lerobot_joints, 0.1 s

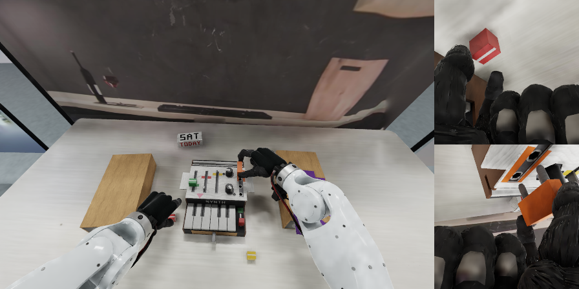R joints -86 -78 81 -91 -58 -15 19, 505 -90 121, 6 82 -57, -100 7 -1, 38, tips -10 -116 186, -13 -171 185, -4 -125 121, 9 -128 111, 20 -126 100. L joints 91 -46 -49 -109 69 16 -19, 381 139 35, 0 -38 -93, 100 0 0, 31, tips 0 120 187, -4 168 185, 1 124 124, 13 124 111, 23 124 101. Camera 162 -14 613, 67 1 -74, 1 -100 -1
{"right_j1.pos": -86.2, "right_j2.pos": -78.3, "right_j3.pos": 81.5, "right_j4.pos": -90.6, "right_j5.pos": -58.1, "right_j6.pos": -15.3, "right_j7.pos": 18.6, "right_grip.pos": 41, "right_thumb_x.pos": -10.0, "right_thumb_y.pos": -115.7, "right_thumb_z.pos": 186.0, "right_index_x.pos": -13.0, "right_index_y.pos": -171.0, "right_index_z.pos": 185.2, "right_middle_x.pos": -3.8, "right_middle_y.pos": -125.1, "right_middle_z.pos": 120.8, "right_ring_x.pos": 8.8, "right_ring_y.pos": -127.5, "right_ring_z.pos": 110.6, "right_little_x.pos": 19.9, "right_little_y.pos": -125.6, "right_little_z.pos": 100.4, "left_j1.pos": 90.6, "left_j2.pos": -46.1, "left_j3.pos": -48.5, "left_j4.pos": -108.6, "left_j5.pos": 68.6, "left_j6.pos": 16.1, "left_j7.pos": -19.3, "left_grip.pos": 33, "left_thumb_x.pos": 0.3, "left_thumb_y.pos": 119.8, "left_thumb_z.pos": 186.8, "left_index_x.pos": -3.8, "left_index_y.pos": 167.9, "left_index_z.pos": 184.9, "left_middle_x.pos": 1.1, "left_middle_y.pos": 124.5, "left_middle_z.pos": 124.0, "left_ring_x.pos": 12.8, "left_ring_y.pos": 124.4, "left_ring_z.pos": 111.0, "left_little_x.pos": 23.3, "left_little_y.pos": 123.9, "left_little_z.pos": 101.3}

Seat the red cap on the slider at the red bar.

{"right_j1.pos": -86.1, "right_j2.pos": -77.9, "right_j3.pos": 82.4, "right_j4.pos": -87.8, "right_j5.pos": -55.3, "right_j6.pos": -18.5, "right_j7.pos": 17.1, "right_grip.pos": 0, "right_thumb_x.pos": -10.0, "right_thumb_y.pos": -115.8, "right_thumb_z.pos": 186.0, "right_index_x.pos": -13.0, "right_index_y.pos": -171.1, "right_index_z.pos": 185.2, "right_middle_x.pos": -3.8, "right_middle_y.pos": -125.1, "right_middle_z.pos": 120.8, "right_ring_x.pos": 8.7, "right_ring_y.pos": -127.5, "right_ring_z.pos": 110.6, "right_little_x.pos": 19.8, "right_little_y.pos": -125.6, "right_little_z.pos": 100.4, "left_j1.pos": 90.7, "left_j2.pos": -49.2, "left_j3.pos": -47.9, "left_j4.pos": -105.4, "left_j5.pos": 70.5, "left_j6.pos": 19.2, "left_j7.pos": -18.5, "left_grip.pos": 37, "left_thumb_x.pos": 0.9, "left_thumb_y.pos": 120.2, "left_thumb_z.pos": 186.5, "left_index_x.pos": -3.5, "left_index_y.pos": 167.6, "left_index_z.pos": 184.8, "left_middle_x.pos": 1.1, "left_middle_y.pos": 124.5, "left_middle_z.pos": 124.0, "left_ring_x.pos": 12.8, "left_ring_y.pos": 124.4, "left_ring_z.pos": 111.0, "left_little_x.pos": 23.3, "left_little_y.pos": 123.9, "left_little_z.pos": 101.3}
